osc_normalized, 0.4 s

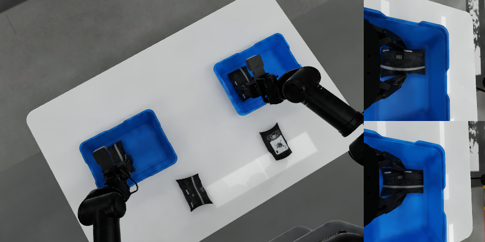R 529 -280 17, 41 0 -91, -3 -100 -2, 70. L 499 328 16, 40 -1 -92, -2 -100 0, 75. Camera 365 109 1167, 13 -7 -99, -48 -87 0

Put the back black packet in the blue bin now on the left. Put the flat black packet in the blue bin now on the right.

[0.001, 0.003, 0.001, 0.000, 0.000, 0.000, 0.40, 0.001, 0.002, -0.002, 0.000, 0.000, 0.000, 0.30]
